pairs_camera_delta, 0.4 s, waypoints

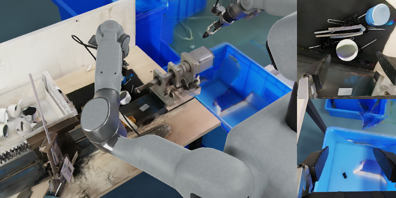R 267 -286 1558, -37 29 88, 73 -50 47, 74. L -114 -61 1403, 5 49 87, 51 -76 40, 74. Camera 1077, 0 -69 -72

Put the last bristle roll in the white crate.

R: position x=+0 y=+0 z=+0 grip=+1 | L: position x=+8 y=+35 z=+30 rotation rx=-0.2 ry=+0.1 rz=+0.1 grip=+1
